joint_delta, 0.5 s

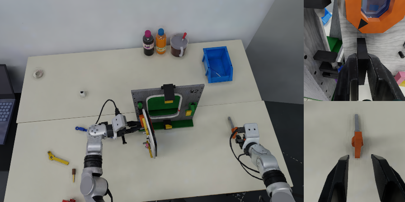R joints -56 -92 71 14 100 25 4, 337 -352 88, 66 -1 -75, -1 -100 0, 28. L joints -69 38 -36 57 -42 0 -76, 393 63 169, 19 -95 -26, -98 -19 -1, 10. Camera 79 22 1017, 44 -2 -90, -8 -100 -2

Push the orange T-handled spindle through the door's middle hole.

R493598509614462493524501 L500500500500500500500490
